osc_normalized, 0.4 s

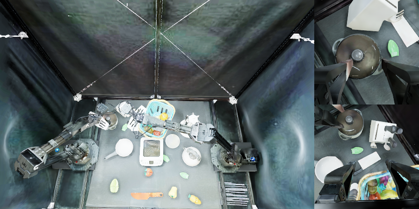R 201 147 189, 37 46 -81, 85 -52 10, 65. L 207 319 119, 42 -32 -85, -56 -83 3, 50. Camera -211 11 1255, 43 -2 -90, 1 -100 2

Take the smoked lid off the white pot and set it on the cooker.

[0.007, -0.002, 0.005, 0.000, 0.000, 0.000, -1.00, 0.055, 0.045, -0.022, 0.070, 0.061, 0.050, -0.52]
